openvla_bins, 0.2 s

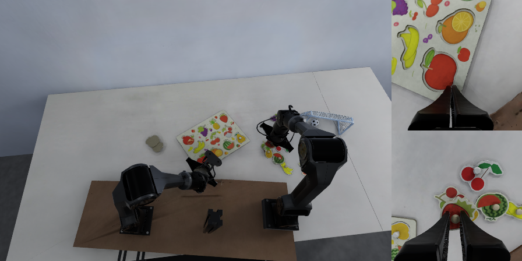R 346 55 990, 4 40 92, 67 67 -32, 11. L 31 172 987, 8 -2 100, 74 68 -5, 0. Camera 976, -1 -46 -89

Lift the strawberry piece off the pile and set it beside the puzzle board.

122 114 136 124 115 104 0 128 129 128 129 129 129 0
